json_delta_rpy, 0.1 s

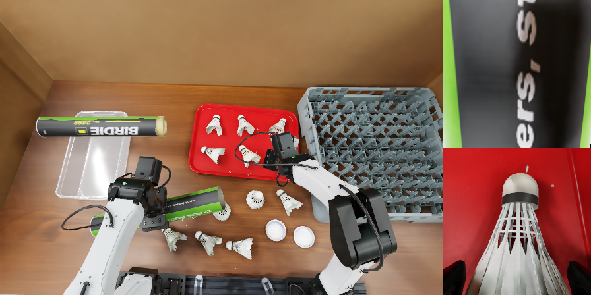R 411 -162 29, 41 -11 -90, -26 -97 0, 75. L 200 228 123, -1 -5 -100, 98 19 -2, 67. Camera 75 54 891, 41 0 -91, 3 -100 1

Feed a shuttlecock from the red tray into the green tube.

{"right": {"position": {"x": 0.0, "y": 0.1, "z": 0.6}, "rotation": {"roll": 0.2, "pitch": -0.1, "yaw": 0.1}, "grip": 0.40}, "left": {"grip": 0.28}}
